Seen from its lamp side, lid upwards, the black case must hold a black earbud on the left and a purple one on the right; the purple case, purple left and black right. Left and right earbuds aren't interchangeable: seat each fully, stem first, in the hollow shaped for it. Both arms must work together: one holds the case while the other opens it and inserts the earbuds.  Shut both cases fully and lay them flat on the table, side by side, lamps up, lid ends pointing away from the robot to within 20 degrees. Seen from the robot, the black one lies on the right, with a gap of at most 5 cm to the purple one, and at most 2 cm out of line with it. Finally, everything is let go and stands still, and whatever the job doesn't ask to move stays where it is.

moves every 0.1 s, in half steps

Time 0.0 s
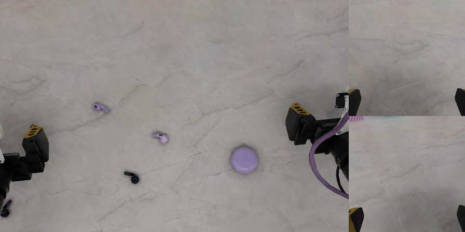C574 R568678307484548586599509513093 L429679295497549587600494507093

L513504491496514504476
L526510482490528505476
L539516467485540509488
L546516456483548511500
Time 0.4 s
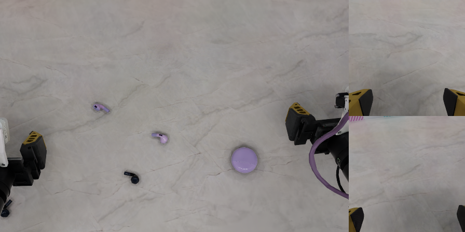C574 R568678307484548586599509513093 L431681294503553585600496499070

L555510440483550511500
L564508431481552510500
L549506444485540509500
L553506440485538507500
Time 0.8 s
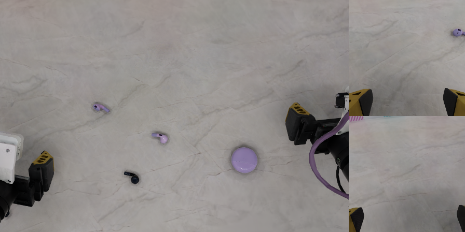C574 R568678307484548586599509513093 L437681285517560578597501478070

L564510433483538507500
L570508430485538507500
L572504428487538507500
L570504426485536507500
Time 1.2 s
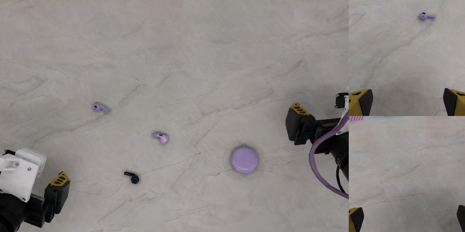C574 R568678307484548586599509513093 L445681277527564572593502464070

L571504422485536509500
L573502424487536509500
L571506424487534509500
L564508425487530509500
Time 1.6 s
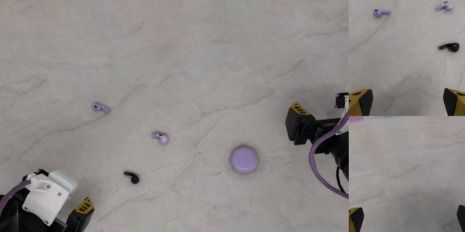C574 R568678307484548586599509513093 L458679265540568562583503444070

L560506429489530511500
L560502431491530509500
L557502436491528509500
L559498439493528507500
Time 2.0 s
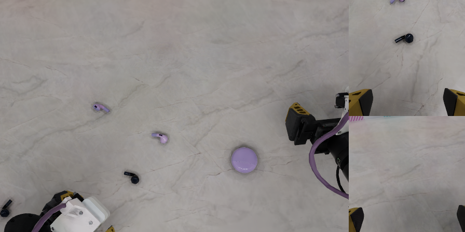C574 R568678307484548586599509513093 L469680254548572550570504429070

L561494443493530507500
L554486454496526506500
L558480457498526504500
L564478457498530504500
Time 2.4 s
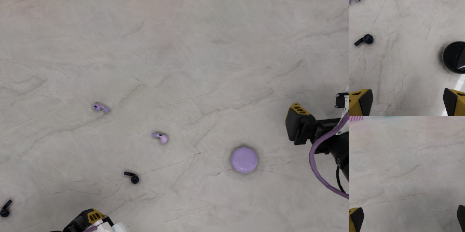C574 R568678307484548586599509513093 L478681245553575539556504417070

L553482464496526502500
L549486466496526504500
L547488466494528503500
L551486462494530503500
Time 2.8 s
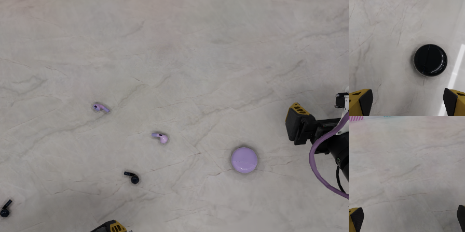C574 R568678307484548586599509513093 L485681240555578530544503410070

L547486466494530503500
L543486469496530502500
L536488473494528502500
L532488477496526502500
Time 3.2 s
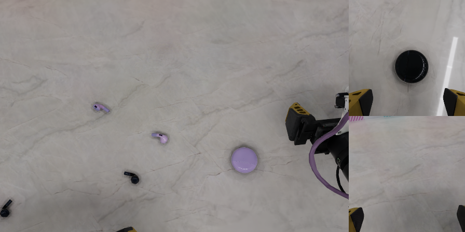C574 R568678307484548586599509513093 L489681236557580522534502406070

L528488478496524502500
L524488482496518500500
L521490484496518500500
L523492484494520502500
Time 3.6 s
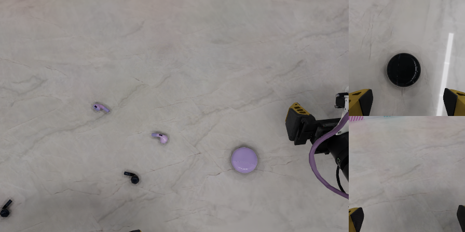C574 R568678307484548586599509513093 L491681235557581518528501404070

L527492484494522502500
L525492484494522500500
L519490486496518500500
L515488487496514498500
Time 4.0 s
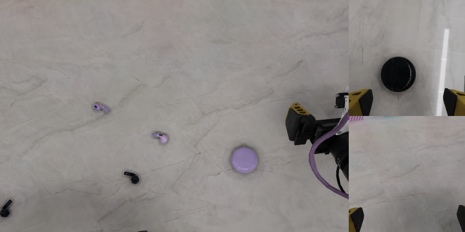C574 R568678307484548586599509513093 L492682234556582512522500402070

L515486489498510498500
L513486491498508498500
L513486491498508498500
L510488495498506498500
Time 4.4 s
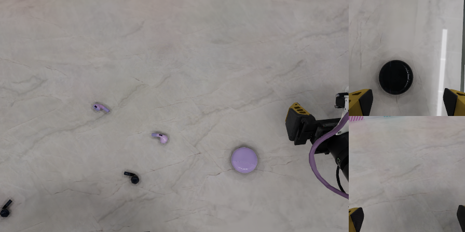C574 R568678307484548586599509513093 L494680233557581511519499402070

L506494495
L500500496
L498502496
hold
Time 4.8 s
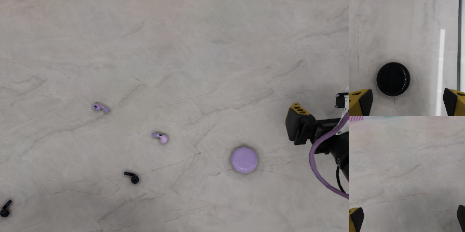C574 R568678307484548586599509513093 L494680233557581509518498402070

hold
hold
L499500508500484500500
L499500514500468500500
L496500522500454500500
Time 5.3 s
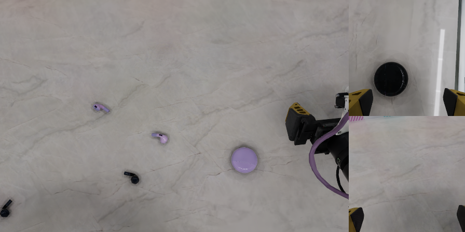C574 R568678307484548586599509513093 L494680232557582509519498402070

L492500529502442498500
L489498535504436496500
L487498535506434497500
L485500531506432495500
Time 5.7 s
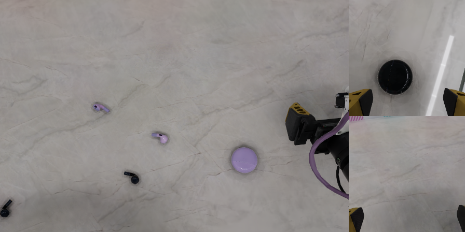C574 R568678307484548586599509513093 L495681233551583522543497410070

L486500529506430495500
L484502527506430495500
L484502529506428495500
L484506529506428495500
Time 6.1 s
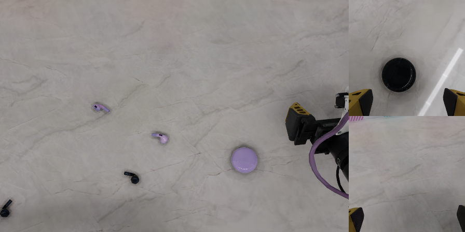C574 R568678307484548586599509513093 L496681233544583535564498423070

L484508529506428497500
L485504531508428497500
L487498531508428497500
L485496531508428497500
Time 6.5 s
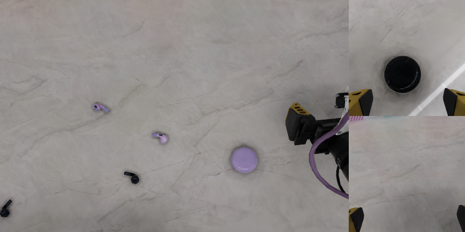C574 R568678307484548586599509513093 L497683234534583544580498440070

L480498528508428499500
L476500526510428501500
L474502524510428503500
L476502522510430503500
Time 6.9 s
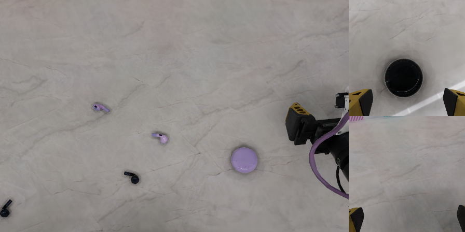C574 R568678307484548586599509513093 L499684235519583552595498468070

L476500520510430505500
L478498520512434505500
L478500520512438505500
L474500518513448507500
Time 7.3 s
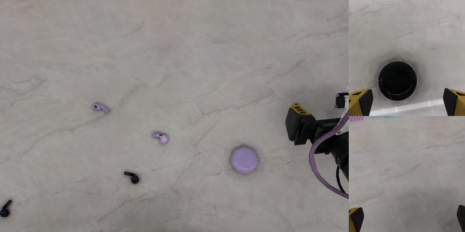C574 R568678307484548586599509513093 L503685237505584554600497495070

L474500518513450507500
L476498518513450509500
L476496518513458509500
L471496516513470509500
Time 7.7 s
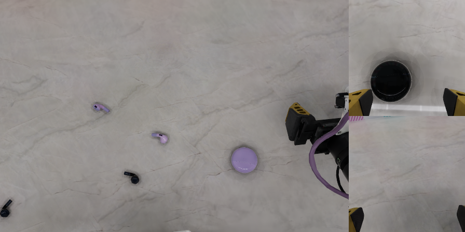C574 R568678307484548586599509513093 L505685238496584554599497513070

L463494513513480511500
L463494513513486511500
L469494513513490511500
L473494514513492511500
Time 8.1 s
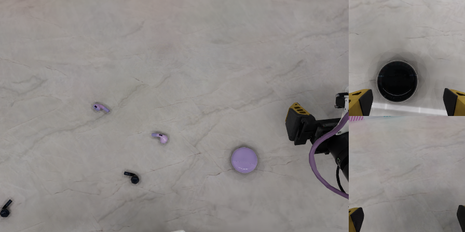C574 R568678307484548586599509513093 L503685238492583555598497519070

L477496514511494511500
L483496511509498509500
L489496507506498504500
L496496504
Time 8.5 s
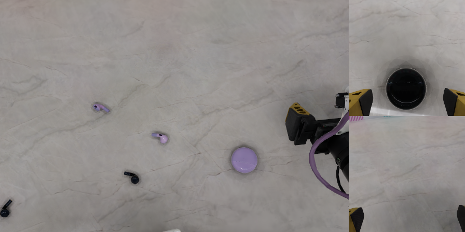C574 R568678307484548586599509513093 L501685239487580558598500521070

hold
hold
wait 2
L502514502498500498492
L502524504498498498492
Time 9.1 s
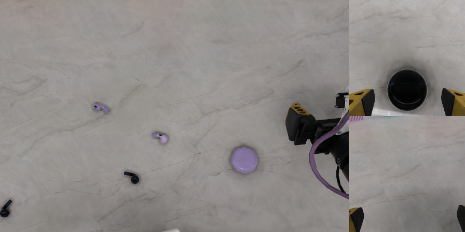C574 R568678307484548586599509513093 L500685240487580558598501521064

L502532504500496498500
L502536506
L500532506500494496500
L498528506500494494500
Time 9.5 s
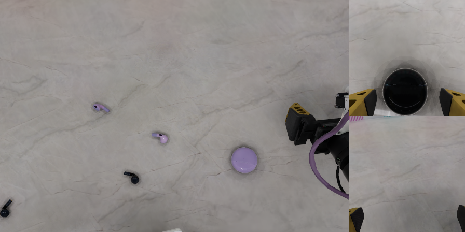C574 R568678307484548586599509513093 L501688240486580558598501522062

L494530505500496496500
L492532503498496498500
L494530503
L496524504
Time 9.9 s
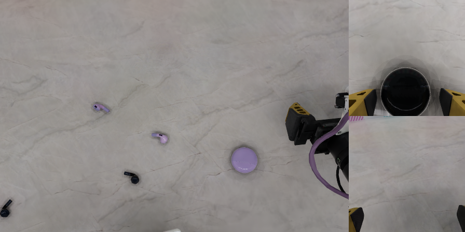C574 R568678307484548586599509513093 L501691240486580558598501522062

L496518504
L494516503
L492516503
L492516503
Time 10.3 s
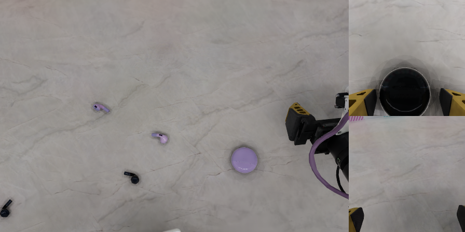C574 R568678307484548586599509513093 L501691240486580558597501522062

L494512502
L500508502
L502504500
hold
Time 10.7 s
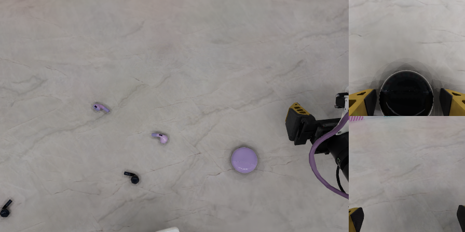C574 R568678307484548586599509513093 L500692240486580558597500523062

L498502498
L498502496
L498502496
hold
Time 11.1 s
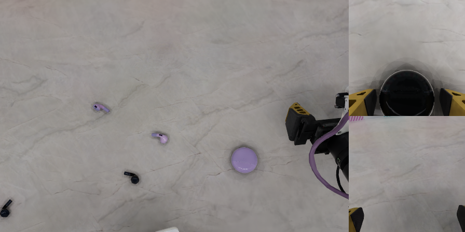C574 R568678307484549586599509513093 L500693240486580558597500523062

hold
hold
L498500500500500502460
L498500500500500502460
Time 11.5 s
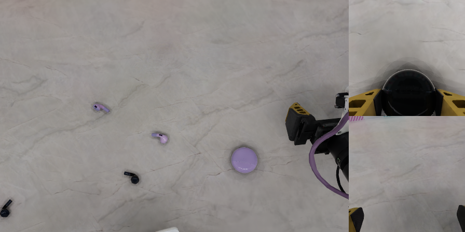C574 R568678307484549586599509513093 L500693240486581558597500524049

L498500500500500502460
L500500500500500502460
L498500500500500502460
L504490502502502500490
L508480505504504500490
L521470512511514493490
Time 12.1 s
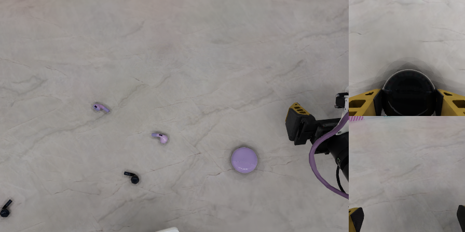C574 R568678307484549586599509513093 L500693240486581558597500523049

L535460519519524488490
L538448525528536482490
L542438528532544479490
R491502493496484496460 L546424532536548475490
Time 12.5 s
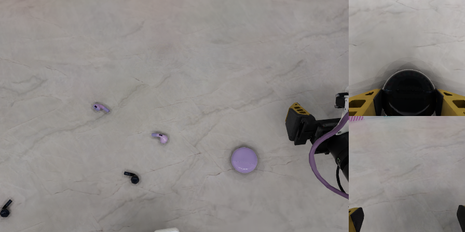C574 R568678307484549586599509513084 L500691241497577563599496510049

R481506488495468492460 L551416536537550471490
R470510479489454489460 L549410542539550471490
R466506475489446487460 L546408548541550469490
R460492477491442487460 L546404556541548467490
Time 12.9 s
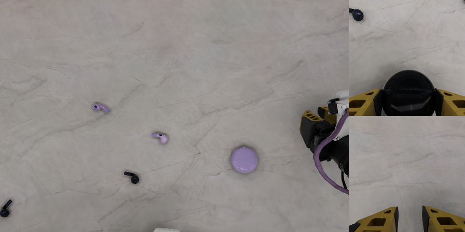C574 R566681304474555580596507527025 L500686244515570569599490489049

R458478478493438487475 L548402556541550465490
R455466480495436488492 L554398557541550463490
R456462478495436488500 L558394557541552461490
R452462472495436488500 L563390561543554459490
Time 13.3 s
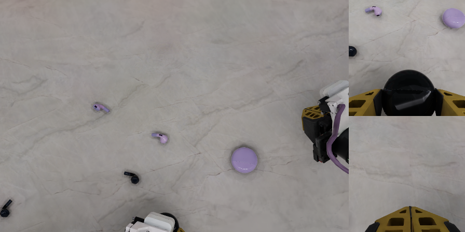C574 R561678303456560567584501554000 L500681252536559572593484467049

R451462466493436487500 L565386564548554458490
R449458462493436487500 L573386568550556458490
R447456462493436489500 L579390569553556460490
R445458459493436489500 L587406569551558464490
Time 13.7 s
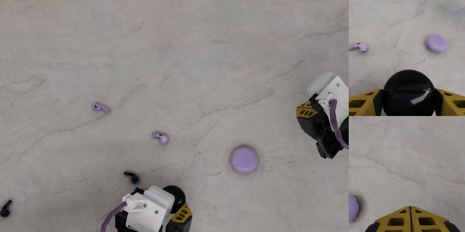C574 R557671302445564553566495575000 L503678263555547569583479448049

R441462455491436491500 L593410570553558464490
R451480456489450493500 L590400556549550464490
R456490454484454495500 L598390556551548462490
R458492454482454495500 L600392554553548462490
